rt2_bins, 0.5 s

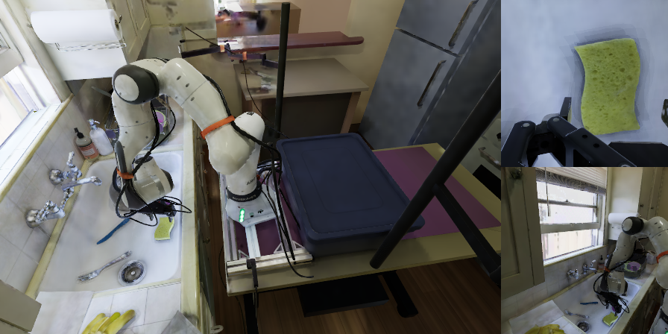R 369 -97 -109, 3 14 -99, 97 -23 -1, 88. Camera 49 618 865, -10 -72 -69, -99 14 0

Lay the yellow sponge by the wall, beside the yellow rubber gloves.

0 128 130 107 131 127 128 1
